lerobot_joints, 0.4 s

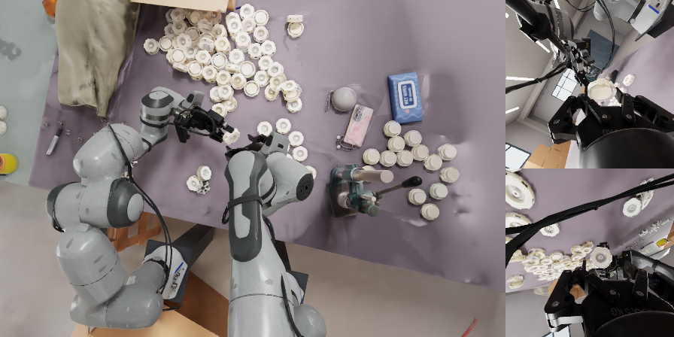R joints 61 9 -41 -132 82 145 -80, 545 20 204, 28 63 -72, -62 69 36, 84. L joints 9 56 -2 -86 -72 69 27, 566 53 167, -31 -94 12, -47 4 -88, 64. Camera 469 -99 1025, 0 6 -100, 19 -98 -6
{"right_j1.pos": 60.6, "right_j2.pos": 9.0, "right_j3.pos": -40.6, "right_j4.pos": -132.2, "right_j5.pos": 81.5, "right_j6.pos": 145.3, "right_j7.pos": -80.2, "right_grip.pos": 96, "left_j1.pos": 9.2, "left_j2.pos": 56.1, "left_j3.pos": -2.4, "left_j4.pos": -86.3, "left_j5.pos": -71.7, "left_j6.pos": 69.4, "left_j7.pos": 27.2, "left_grip.pos": 73}

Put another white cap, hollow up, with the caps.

{"right_j1.pos": 59.5, "right_j2.pos": 17.8, "right_j3.pos": -37.9, "right_j4.pos": -126.8, "right_j5.pos": 88.1, "right_j6.pos": 143.0, "right_j7.pos": -82.2, "right_grip.pos": 51, "left_j1.pos": 9.4, "left_j2.pos": 56.1, "left_j3.pos": -2.6, "left_j4.pos": -86.3, "left_j5.pos": -71.6, "left_j6.pos": 69.4, "left_j7.pos": 27.1, "left_grip.pos": 26}
